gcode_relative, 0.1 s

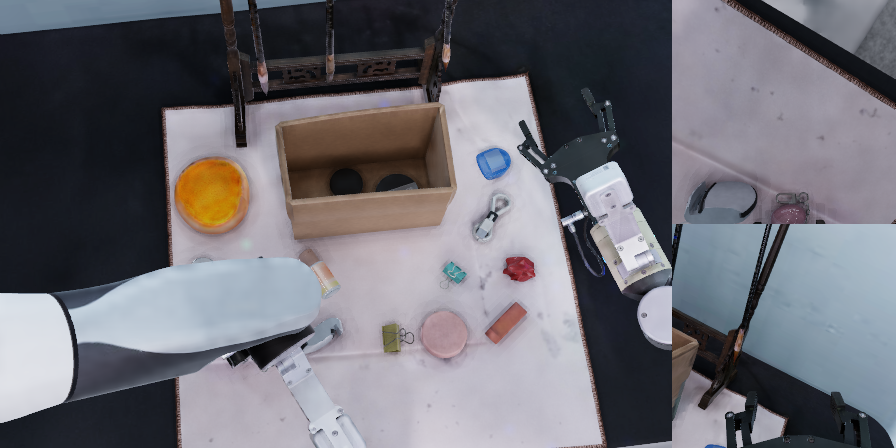R 604 -225 147, 95 31 -3, 30 -88 38, 69. L 386 125 33, 12 8 -99, -54 84 0, 52. Camera 170 48 999, 35 -1 -94, -4 -100 0

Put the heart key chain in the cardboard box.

T2 G91 G1 X-0.2 Y-0.2 Z-2.7
